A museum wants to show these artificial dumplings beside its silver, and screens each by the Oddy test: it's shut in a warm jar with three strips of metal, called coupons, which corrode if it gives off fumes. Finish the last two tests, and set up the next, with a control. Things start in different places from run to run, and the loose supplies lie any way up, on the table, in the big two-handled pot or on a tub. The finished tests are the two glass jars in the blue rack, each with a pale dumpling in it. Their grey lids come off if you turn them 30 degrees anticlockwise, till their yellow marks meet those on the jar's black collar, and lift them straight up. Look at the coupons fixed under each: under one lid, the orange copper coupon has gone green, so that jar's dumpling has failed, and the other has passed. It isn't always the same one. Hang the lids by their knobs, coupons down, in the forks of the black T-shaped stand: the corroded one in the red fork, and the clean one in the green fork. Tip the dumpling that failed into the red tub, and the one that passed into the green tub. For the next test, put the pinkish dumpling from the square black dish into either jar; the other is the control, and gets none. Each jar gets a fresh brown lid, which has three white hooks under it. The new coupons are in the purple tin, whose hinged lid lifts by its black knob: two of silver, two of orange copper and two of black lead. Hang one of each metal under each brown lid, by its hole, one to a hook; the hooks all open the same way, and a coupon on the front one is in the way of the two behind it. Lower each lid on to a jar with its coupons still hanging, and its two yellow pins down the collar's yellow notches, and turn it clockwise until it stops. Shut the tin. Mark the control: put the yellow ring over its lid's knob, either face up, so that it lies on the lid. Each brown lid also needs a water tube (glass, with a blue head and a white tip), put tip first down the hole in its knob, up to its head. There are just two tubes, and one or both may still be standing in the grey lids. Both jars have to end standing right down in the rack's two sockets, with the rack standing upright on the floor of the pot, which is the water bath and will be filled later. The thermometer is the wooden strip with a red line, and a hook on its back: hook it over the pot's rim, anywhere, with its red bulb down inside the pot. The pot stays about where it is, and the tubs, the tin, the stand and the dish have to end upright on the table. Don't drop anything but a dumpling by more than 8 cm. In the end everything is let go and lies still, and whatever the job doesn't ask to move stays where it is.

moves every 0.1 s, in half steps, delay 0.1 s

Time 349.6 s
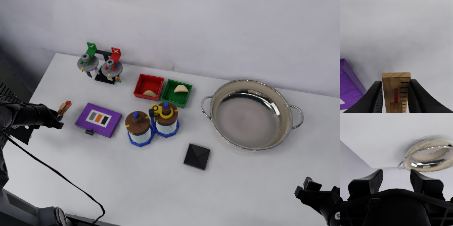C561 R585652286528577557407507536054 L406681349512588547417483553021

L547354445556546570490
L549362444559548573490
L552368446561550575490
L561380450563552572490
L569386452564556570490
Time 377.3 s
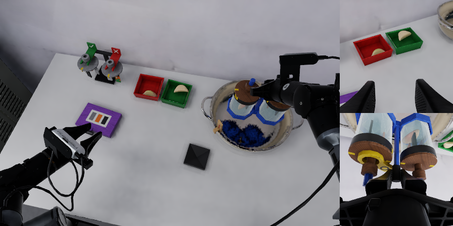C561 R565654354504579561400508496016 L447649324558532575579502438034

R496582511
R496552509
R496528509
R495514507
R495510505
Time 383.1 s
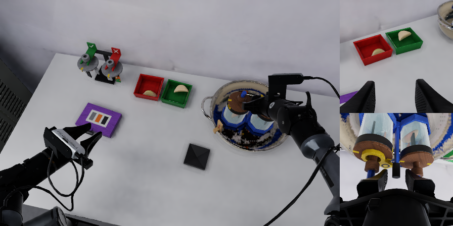C561 R565666353505578562400508498035 L447649324558532575578502438034

R510452424500504502500
R522462395497508503500
R533466370495512503500
R543472347490518502500
R546478334488520503500
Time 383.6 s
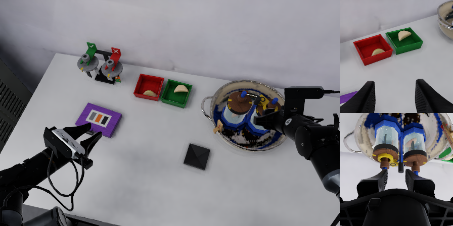C561 R569657334508579561400508502035 L447649324558532575578502438034

R549484328491526504500
R552488325493530504500
R546490336501534504500
R543492347505536503500
R533494378510532500500
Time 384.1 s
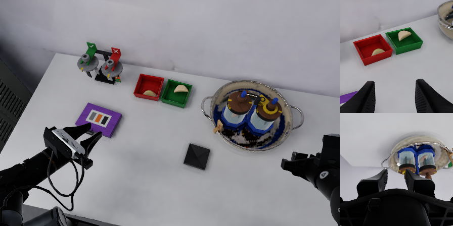C561 R580653301519581556403509521035 L447649324558532575578502438034

R524496405512528499500
R512498444508518500500
R502500473505510503500
R498500490
R497500495
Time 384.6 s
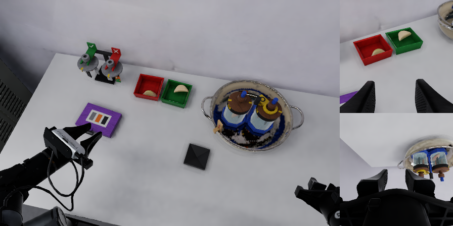C561 R585652287529577557407509535035 L447649324558532575578502438034

R495500497
R495500497
R495500497
hold
hold
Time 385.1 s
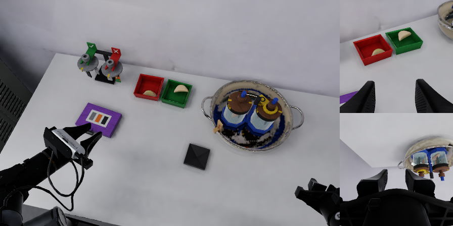C561 R585652286528577557407507536035 L447649324558532575578502438034

hold
hold
hold
hold
hold
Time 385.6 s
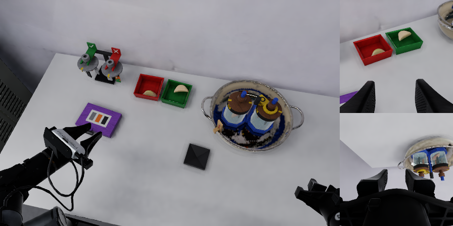C561 R585652286528577557407507536035 L447649324558532575578502438034

hold
hold
hold
hold
hold
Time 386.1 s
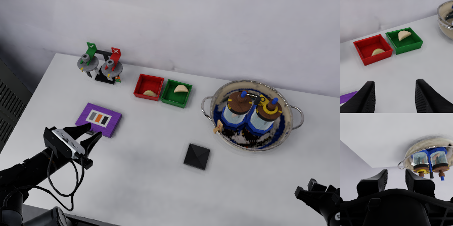C561 R585652286528577557407507536035 L447649324558532575578502438034

hold
hold
hold
hold
hold
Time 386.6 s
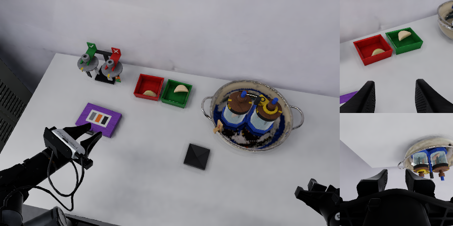C561 R585652286528577557407507536035 L447649324558532575578502438034

done
